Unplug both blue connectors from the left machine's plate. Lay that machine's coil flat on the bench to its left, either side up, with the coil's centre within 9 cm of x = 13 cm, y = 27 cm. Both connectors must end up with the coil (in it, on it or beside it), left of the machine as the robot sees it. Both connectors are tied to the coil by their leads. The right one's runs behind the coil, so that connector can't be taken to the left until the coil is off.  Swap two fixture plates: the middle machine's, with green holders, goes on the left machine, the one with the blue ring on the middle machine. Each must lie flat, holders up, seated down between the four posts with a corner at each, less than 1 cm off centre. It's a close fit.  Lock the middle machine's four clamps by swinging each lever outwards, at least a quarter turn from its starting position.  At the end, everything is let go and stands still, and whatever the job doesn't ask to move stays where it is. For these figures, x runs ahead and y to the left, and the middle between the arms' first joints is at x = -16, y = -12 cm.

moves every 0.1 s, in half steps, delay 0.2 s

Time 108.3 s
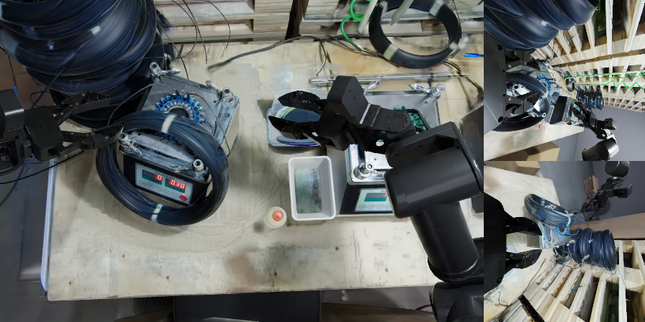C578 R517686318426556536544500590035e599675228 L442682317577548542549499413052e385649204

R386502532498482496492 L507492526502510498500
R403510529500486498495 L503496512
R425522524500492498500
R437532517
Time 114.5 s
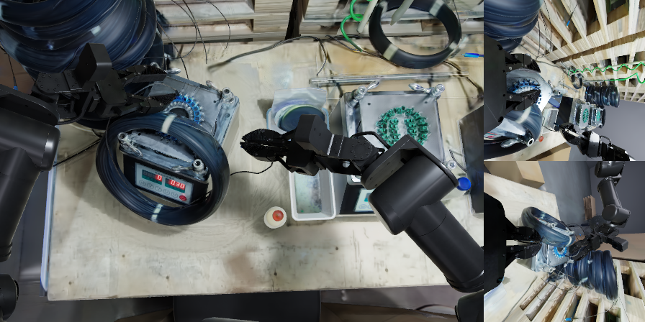C578 R504695303418550526530500595006e609671223 L465696335574559533540500408045e399659231

L519506489500500500482
L513502487500500500472
L507500490498500498481
L504500494498502498475
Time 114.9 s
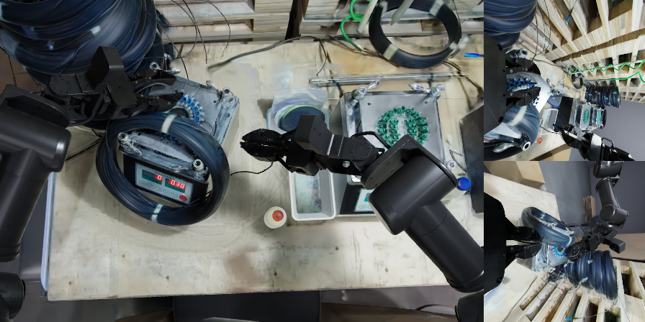C578 R504695303418550526530500595006e609671223 L469698335574559533540501409029e400660232

L506500494500502498483
L504500498500500500491
hold
L502488502
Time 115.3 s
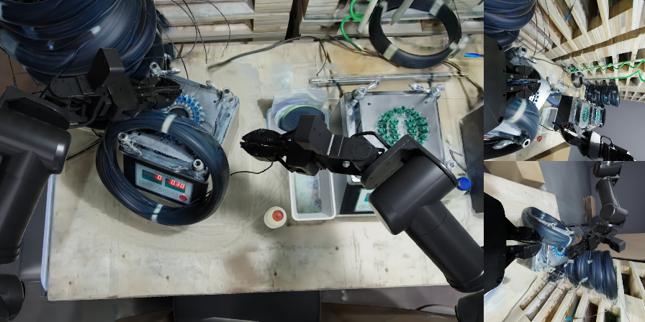C578 R504695303418550526530500595006e609671223 L469698333574559532540500408006e400660231

L502476502
L502462502
L500456502
L500460500
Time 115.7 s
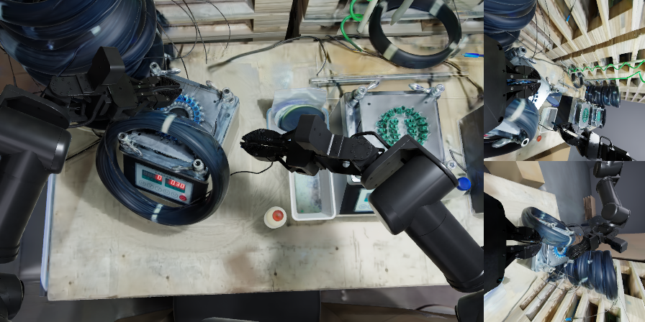C578 R504695303418550526530500595006e609671223 L470696333574559532541500409006e400660231

L500464500
L502476500
L500488500
L502496498
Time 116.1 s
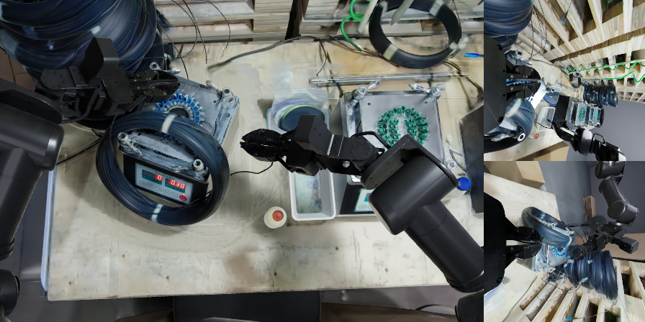C578 R504695303418550526530500595006e609671223 L469689334574559533541500409006e399658232

hold
hold
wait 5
L486490501500498498496
L474480499502496498496
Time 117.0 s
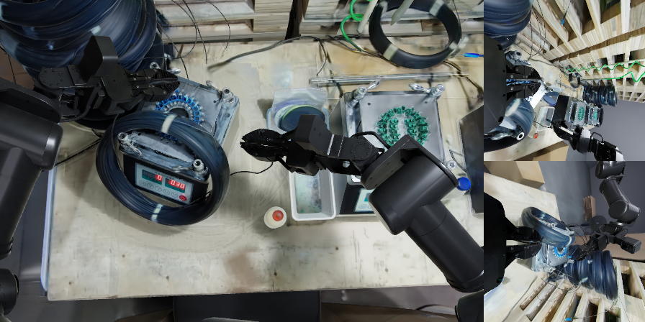C578 R504695303418550526530500595006e609671223 L470688334574559533540500409006e399658232

L448466497502490498496
L432458494502486496496
L409472479502484500496
L400492461498486504496
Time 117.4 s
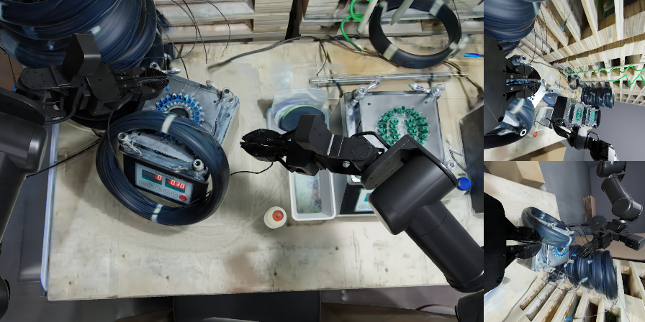C578 R504695303418550526530500595006e609671223 L463683333574557536544500410006e396656229

L391512446494488506496
L387520440494488506496
L384526434494488508496
L384526432494488508496
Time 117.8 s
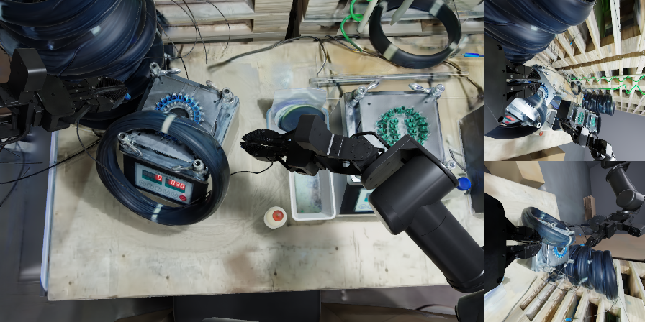C578 R504695303418550526530500595006e609671223 L442680325569559542552500415006e388650216

L388532430494488508496
L388540428492488508496
L406558421489486513496
L417574418485484517496
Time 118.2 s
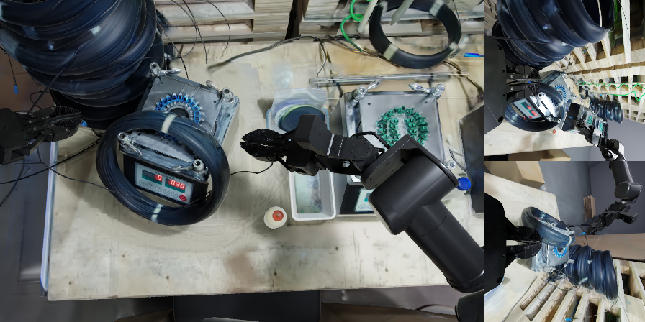C578 R504695303418550526530500595006e609671223 L420685312562564545559500419006e384646199

L449594415479484517496
L467604418477484519496
L484610419475486521496
L490612418475486521496
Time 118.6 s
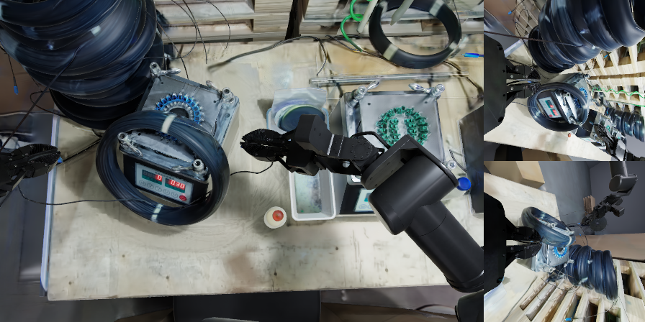C578 R504695303418550526530500595006e609671223 L406700297549576543567499426006e386647186

L494614418477488519496
L495616416477488519496
L493614416475486519496
L495614416475488519496
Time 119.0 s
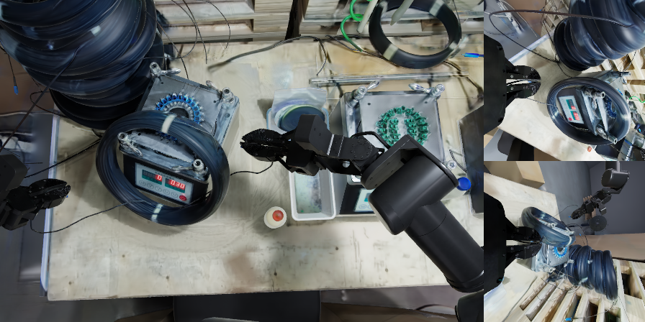C578 R504695303418550526530500595006e609671223 L402722282532588535575499434006e388647179

L496604430479490517496
L499596442481490515496
L500580466485494511496
L503572480486498509496
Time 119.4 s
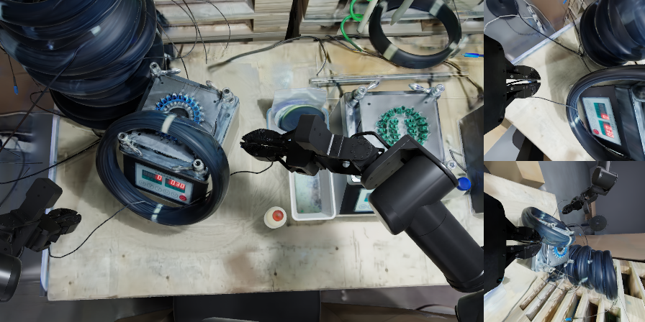C578 R504695303418550526530500595006e609671223 L400743267517596523580500441006e389650179

L498566492488500509496
L500568496488500507496
L498558498492500506496
L500548500494500506496
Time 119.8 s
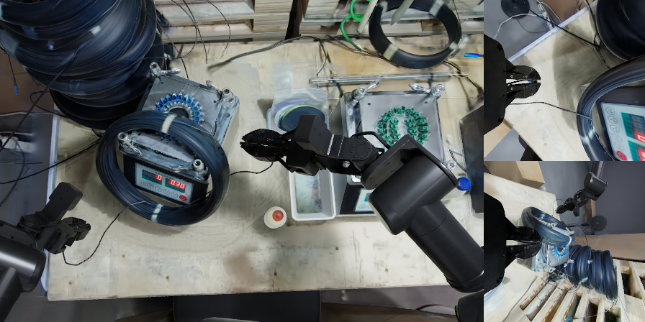C578 R504695303418550526530500595005e609671223 L400758263510598514582499442006e391655185

L502526500
L502510500
hold
hold
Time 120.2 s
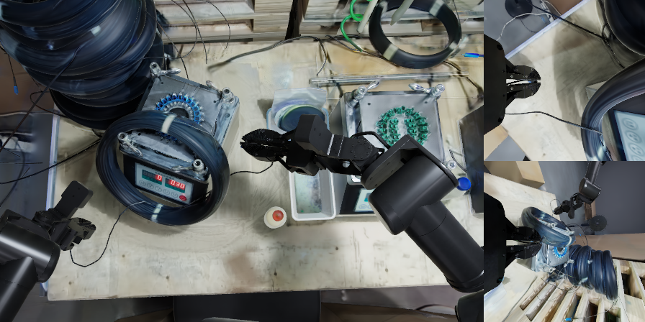C578 R504695303418550526530500595005e609671223 L400765263508599510582500442006e392659189

hold
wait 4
L500500500500500500526
L500498500500500500526
L500498500500500500521
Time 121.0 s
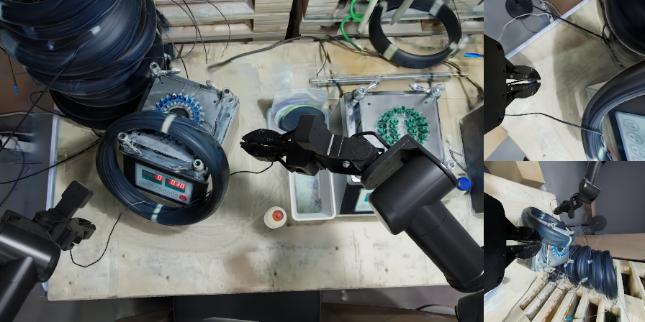C578 R504695303418550526530500595006e609671223 L400765263507599510582500442007e392659189

L500498500500500500508
L500480500508500494500
L500464502517500487500
L498434500531500478500
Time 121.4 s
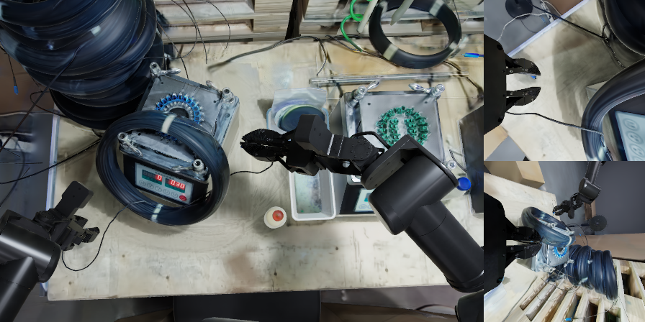C578 R504695303418550526530500595005e609671223 L400765263508599511582500442030e392658187

L498412500542500470500
L492400508547504473500
L491398521547508481500
L497394552548518493500
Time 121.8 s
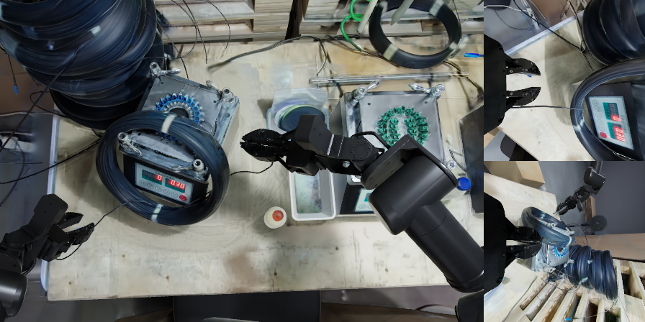C578 R504695303418550526530500595006e609671223 L402750266525590535581501441030e393651172

L498398572544524504500
L501396584544526508500
L503396586546526507500
L503396588546526507500
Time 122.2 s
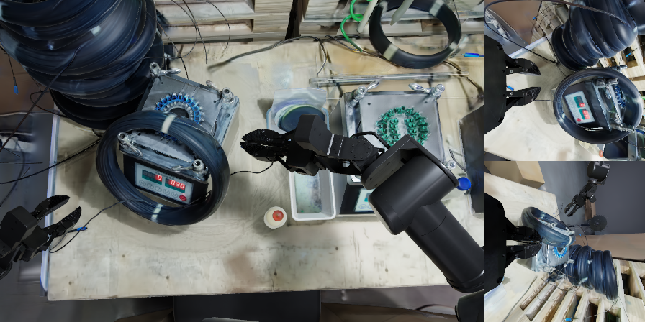C578 R504695303418550526530500595005e609671223 L402729277536573558572518433030e396648163

L503396588546526507500
L519396585551530509500
L534400578553532509500
L559422557543526522500
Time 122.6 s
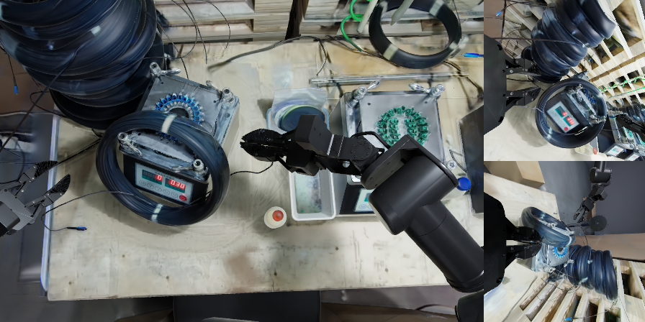C578 R504695303418550526530500595005e609671223 L404708294545553572556545431030e395651168

L574440538536518534500
L597454515528516537500
L602468500524512537500
L608476492524512535500
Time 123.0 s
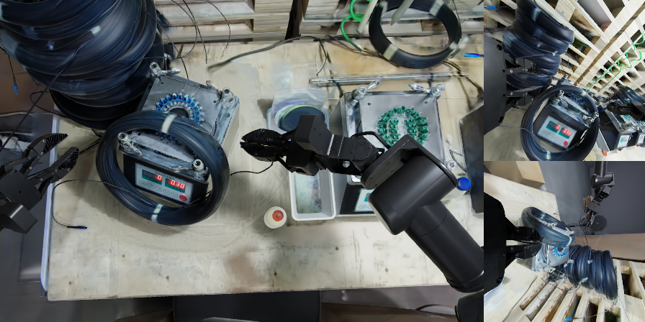C578 R504695303418550526530500595005e609671223 L416693304549540577534573440030e394654173

L610482488522512533500
L610484488522510533505
L612482488522510533505
L608484490520512531505
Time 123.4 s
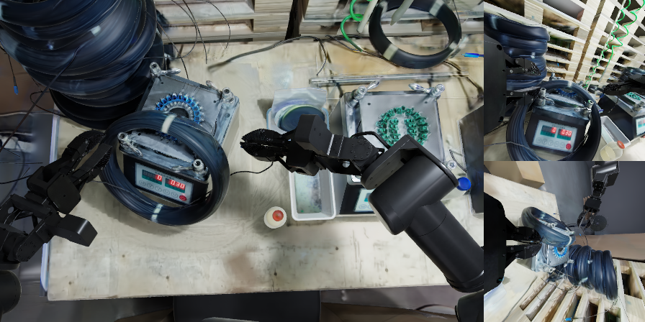C578 R504695303418550526530500595005e609671223 L436689304544540580507588452031e398656169

L604486494520512529500
L579500512499500522510
L559516523479490513510
L542508532480488507513
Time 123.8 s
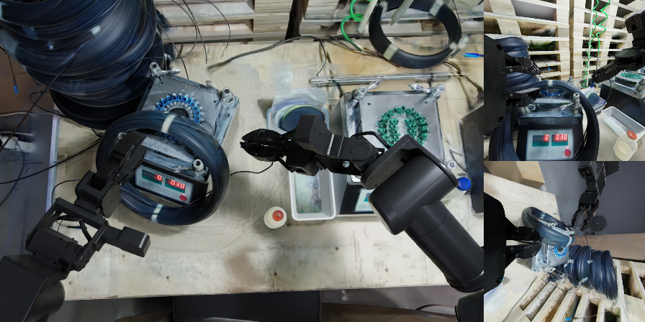C578 R504695303418550526530500595005e609671223 L455688303539541583484591463037e401660170

L536508532482490505508
L521502519490496503505
L513494509
hold
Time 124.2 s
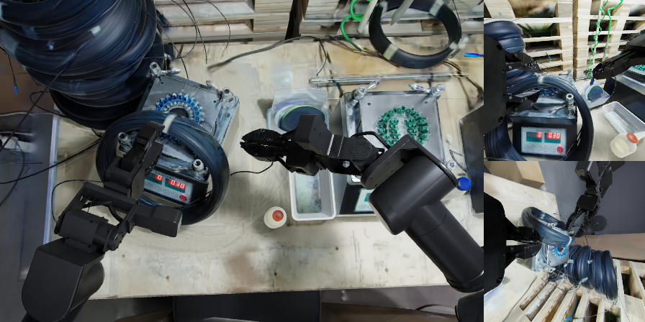C578 R504695303418550526530500595005e609671223 L462692308529555579481584449049e405669181

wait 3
L502508508498500502500
L505516518494500502500
L505522526492500502500
L506524530492500502500
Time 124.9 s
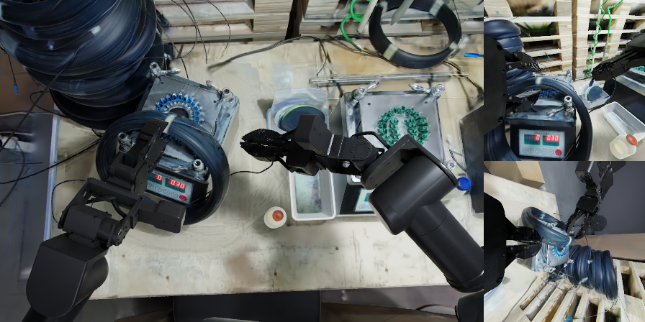C578 R504695303418550526530500595005e609671223 L463693309529556578480583447050e405671184

L508526532492500502500
L510524532492500502500
L510520528492500502500
L507516524494500502500
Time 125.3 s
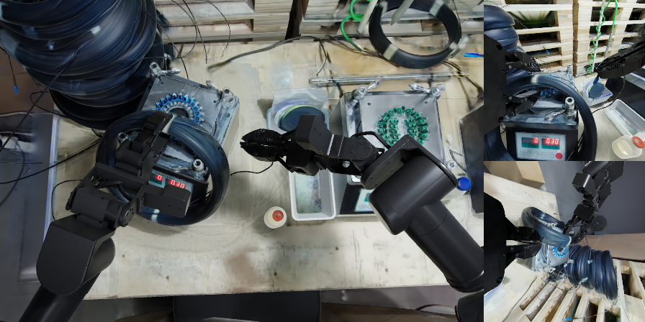C578 R504695303418550526530500595005e609671223 L464698315528561574479579442050e407674192

L503508514498500502460
L502502506500500502460
L502500502500500500460
L500498504500500500463
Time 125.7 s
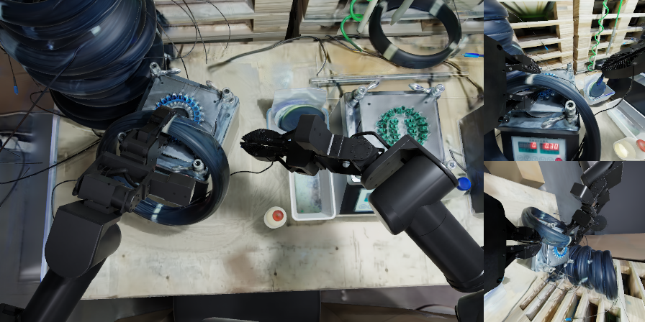C578 R504695303418550526530500595005e609671223 L465701318527565571477576440040e409676197

L500498504500500500462
L500498504502498500462
L503488510
L505480516
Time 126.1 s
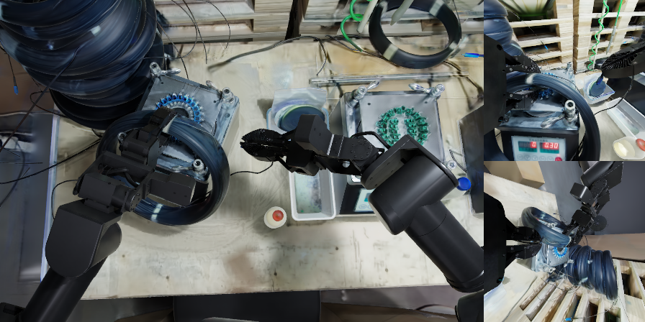C578 R504695303418550526530500595005e609671223 L465701318527565571477576439039e409676198

L507466520
L507454522506500498490
L503432520512500495490
L499414518518498495490
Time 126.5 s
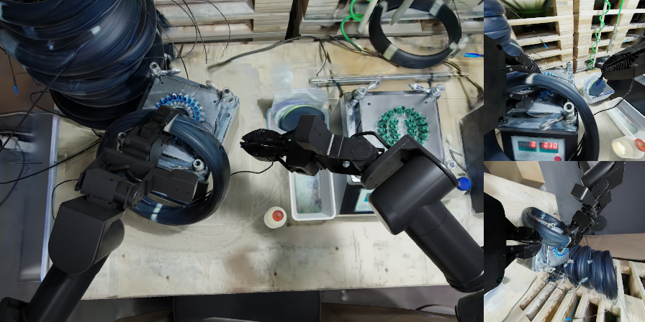C578 R504695303418550526530500595005e609671223 L466701319526567569477574437038e410677200

L490406509524500495490
L486412497526502495490
L477434475526504493490
L474448461528506490490
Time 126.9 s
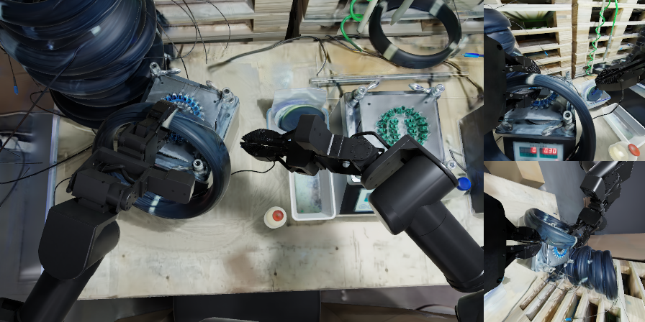C578 R504695303418550526530500595005e609671223 L467691318529562573479579442038e408675198

L476460463524506493490
L476468469520504497490
L485474485512502499490
L492478498508500500490
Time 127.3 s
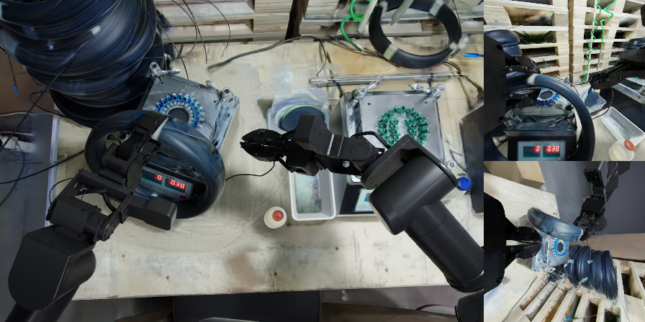C578 R504695303418550526530500595005e609671223 L463685311536550579481587454038e402669185

L496480506506500500490
L496480508506500500490
L496480508506498500490
L496480508506498500490
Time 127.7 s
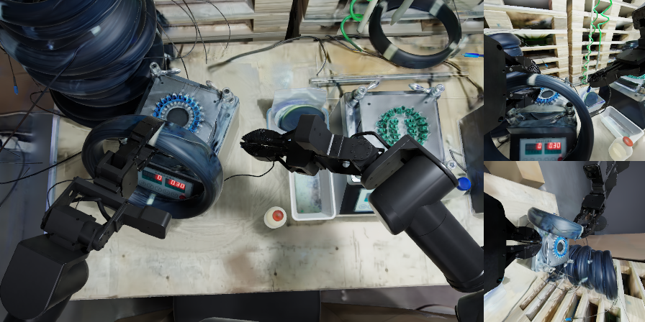C578 R504695303418550526530500595005e609671223 L462685309537548579481588456038e401666181

L496480508506498500490
L496482508
L496482508
L498486506
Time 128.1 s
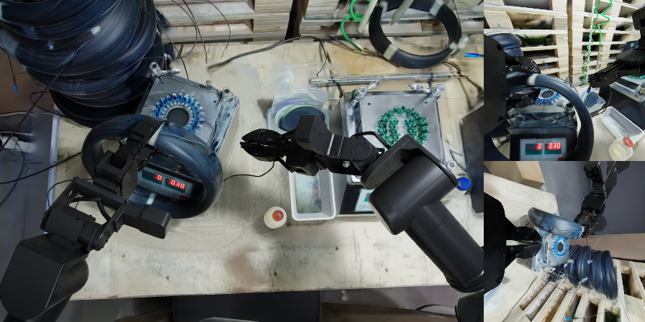C578 R504695303418550526530500595005e609671223 L462684309537548580481588456038e401666181

L498488504
L498488504
L491488490510502497490
L487490475514506495490
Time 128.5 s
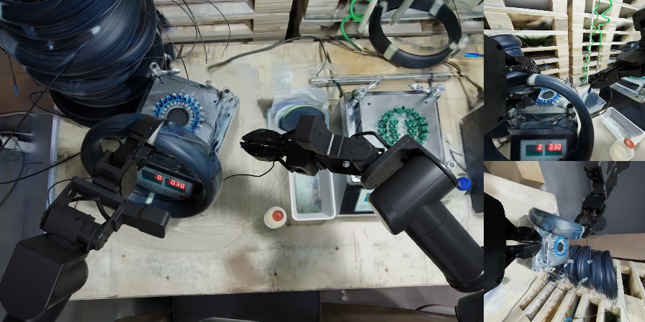C578 R504695303418550526530500595005e609671223 L462684309537547580481588457038e401666180

R493502486 L473498447520510491490
R486504473 L464508430523512489490
R473512445 L448518421516506491490
R464516428 L440524421510502493490
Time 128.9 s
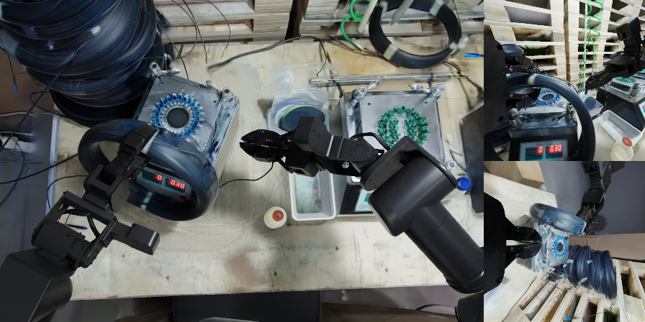C578 R503695302418550526530499595005e609671222 L459681302544534583484594470038e400659170

R457518416 L438516423506500496490
R457518416 L434516426504500496490
R463520414 L432514426504498496490
R469522412 L432514426502496496490
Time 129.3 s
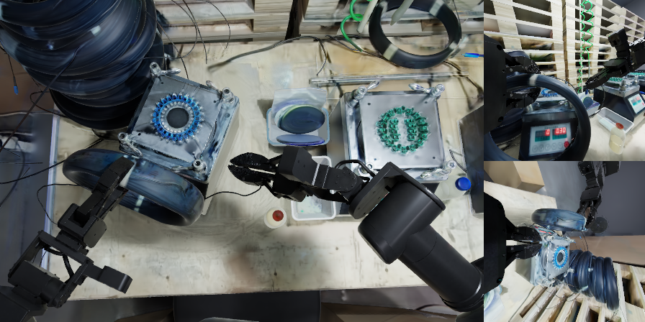C578 R497697289418550527531499595005e609673215 L448683287548524585487597480037e403647154

R479530407498488500496e509498449 L428516426498490498490
R485534405498480498496e518488463 L424516426496486498490
R493542408496478496496 L422518424496484498490
R493544410498476496496 L422518424496484498490
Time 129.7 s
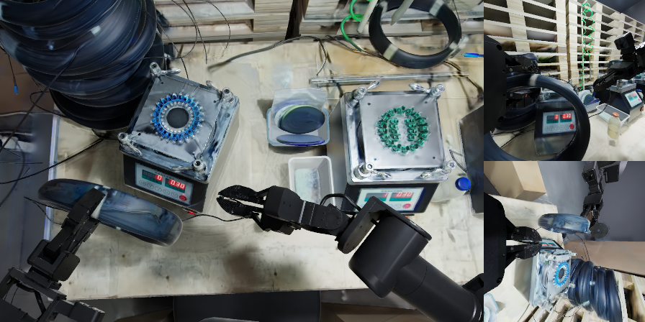C578 R492702272417550523526499597005e610674207 L435685273545521587489598482037e408637144

R474546425498478494496 L422518424496482498490
R454546436496480494496 L420516424496482500490
R430532464498486496496 L420518428496484500490
R419526484500490496496 L418520434496484498490
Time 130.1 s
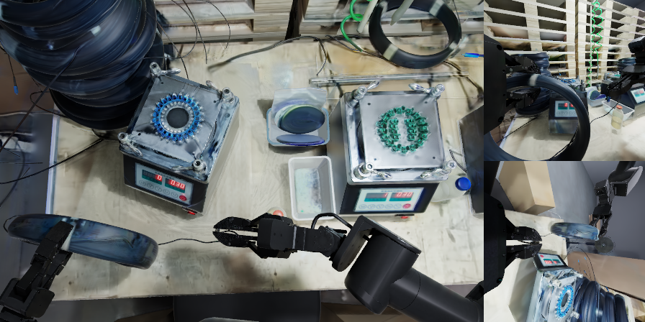C578 R488710257416553509510499599005e611672206 L420689258536523591491597479037e415628136

R412518495500492496496 L417524452496484498490
R414520497500492496496e414540535 L418528464496486498490
R414518497500492496496e414534533 L433530488494490500490
R416520495498492496496 L448534503492490500490
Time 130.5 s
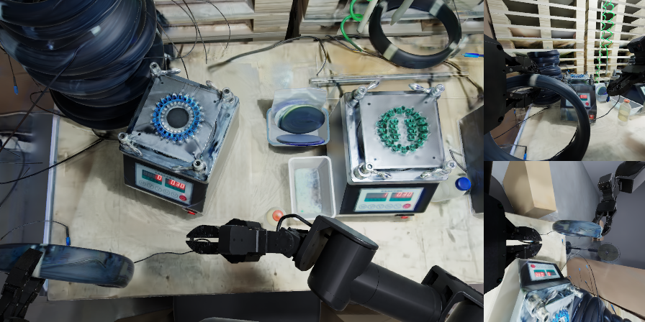C578 R472716253417556503504499600005e599680213 L404693247527525593492597476037e417625135

R434514498500494496496 L473532520490494501490
R454512501 L494534528486496501490
R476506501 L506530536484498501490
R492504500 L510524541486500501490
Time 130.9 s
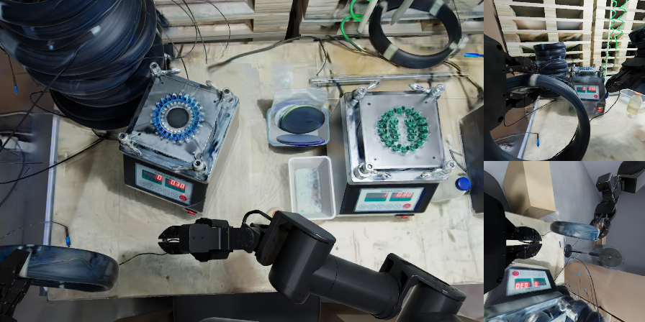C578 R458719253419558499499500600005e585684218 L396701248522533592491594468037e413626137

L515524555480500501490
L518528565474498503490
L522532569470500504490
L522536569470500504490
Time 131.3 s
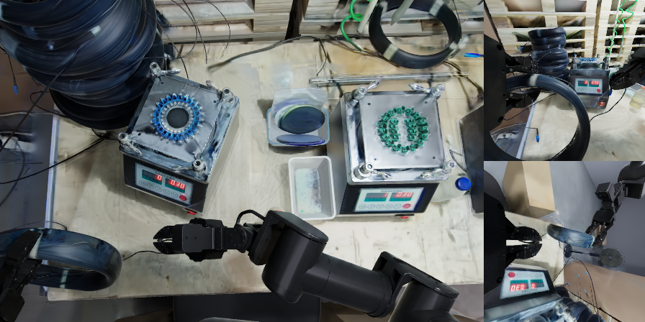C578 R456719253419558499499500600005e582685219 L397707257520546586488589455037e408628141

L524542569468500506490
L524546571466500506490
L524554567464500506490
L524560565464502506490
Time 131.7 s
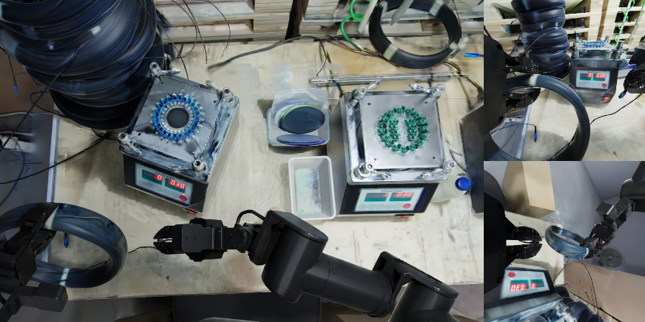C578 R456719253419559499499500600005e582685219 L400715272516566574484575436037e398632152

L523568559462502506490
Re503496512 L519574551460502506490
Re503496512 L516580539458502508490
L524576529464502506490
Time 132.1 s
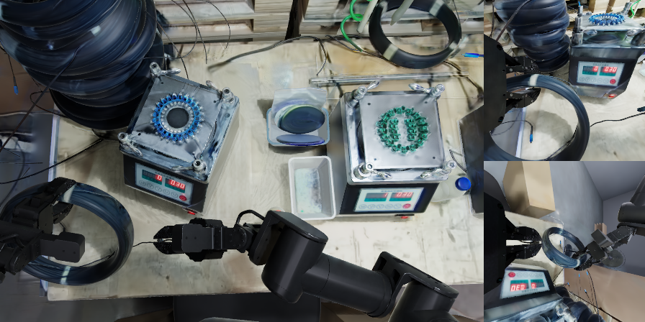C578 R456719253419558499499500600005e582685219 L404727285512583555481556419037e385636173

L505556510472500506490
L492558498472500508490
L488550495478498507490
L500562502474500505490
